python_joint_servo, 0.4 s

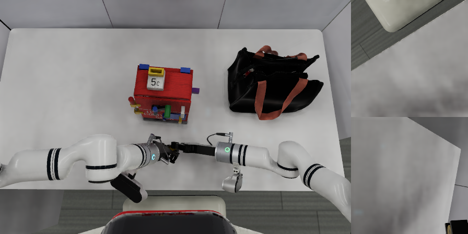R joints 22 96 -157 -55 -7 -44 -68, 266 -8 70, 20 90 -40, -18 43 88, 5. L joints -44 -97 153 105 -37 -54 -241, 250 3 73, 18 -40 -90, 55 80 -25, 23. Camera 147 -11 866, 25 0 -97, -1 -100 0
right.servo_j([0.391, 1.684, -2.732, -0.963, -0.124, -0.761, -1.184])
right.gripper.move(0.005)
left.servo_j([-0.771, -1.685, 2.676, 1.840, -0.644, -0.947, -4.211])
left.gripper.move(0.023)

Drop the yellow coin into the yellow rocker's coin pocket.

right.servo_j([0.392, 1.682, -2.733, -0.963, -0.123, -0.757, -1.184])
right.gripper.move(0.000)
left.servo_j([-0.770, -1.684, 2.677, 1.842, -0.642, -0.948, -4.212])
left.gripper.move(0.034)
